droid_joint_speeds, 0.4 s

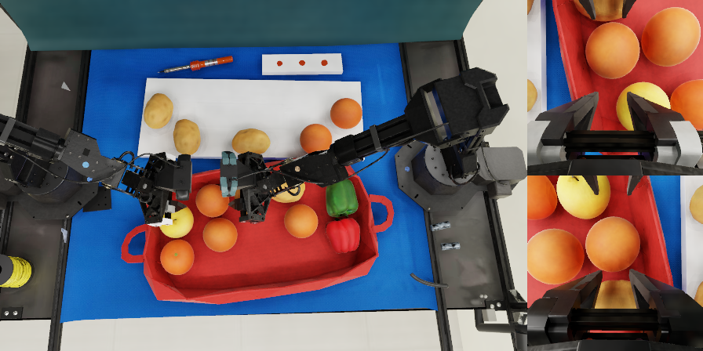R joints 9 18 21 -25 13 30, -63 40 69, 0 65 -76, 100 1 1, 34. L joints -16 -10 49 15 26 -27, -69 147 82, 0 -45 -89, -100 0 0, 35. Camera -300 -30 977, 30 -1 -95, -2 -100 0

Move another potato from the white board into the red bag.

[-0.29, -0.46, 0.12, 1.07, 0.36, -1.21, 0.46, 0.51, -0.16, -0.29, -0.67, 0.28, 1.01, 0.46]
